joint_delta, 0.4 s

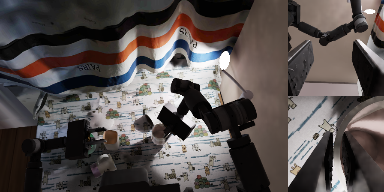R joints 21 104 85 56 -144 -74 43, 357 -166 103, -30 37 -88, 77 64 1, 8. L joints -98 -91 97 -101 -107 80 -105, 344 105 258, -6 -94 33, 100 -6 3, 41. Camera -46 -44 1233, 49 -3 -87, -11 -99 -2

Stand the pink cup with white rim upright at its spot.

R477501494501502525488492 L500500500500500500500499
